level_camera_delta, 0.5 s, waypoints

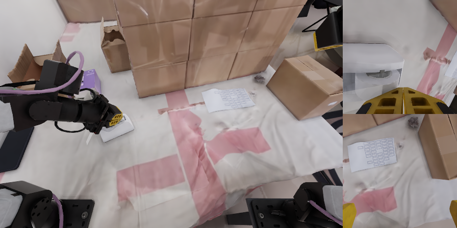R 357 156 295, 0 88 48, 100 0 -2, 94. L -173 384 279, 49 76 43, 55 -65 52, 0. Camera 462, 0 80 60, 100 0 0

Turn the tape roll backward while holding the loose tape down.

L521520513500499502500
